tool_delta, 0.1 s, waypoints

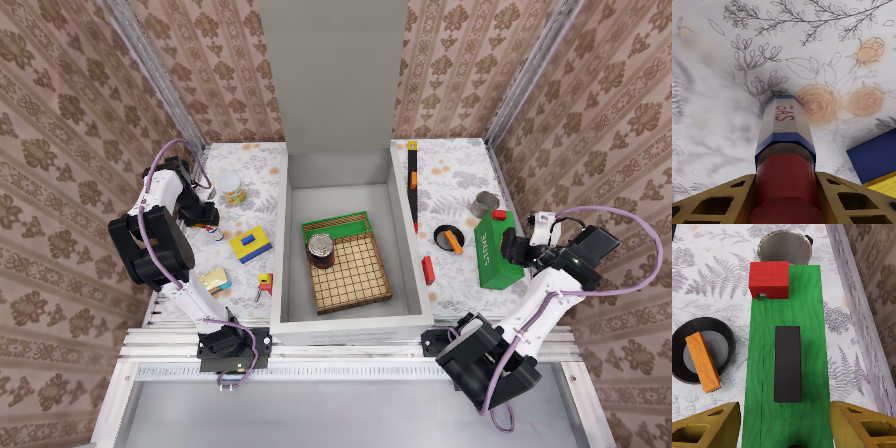R 445 669 321, 8 71 70, 99 1 -12, 44. L -419 761 442, 0 100 1, 100 0 4, 26. Camera 845, -3 87 50, 100 3 0

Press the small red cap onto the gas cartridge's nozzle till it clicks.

R501501500500500500499 L500500498500500499518
